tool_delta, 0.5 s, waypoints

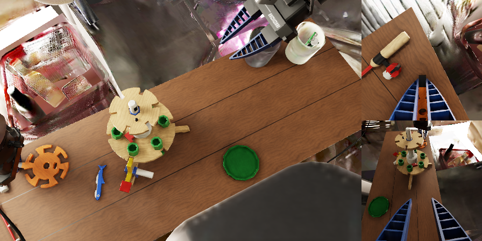R 101 520 358, -70 64 -31, -42 -1 91, 36. L -381 717 168, -14 99 1, 0 -1 100, 12. Camera 878, 0 93 36, 100 0 0

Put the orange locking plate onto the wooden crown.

R500500500500500500501 L502499476500500500488
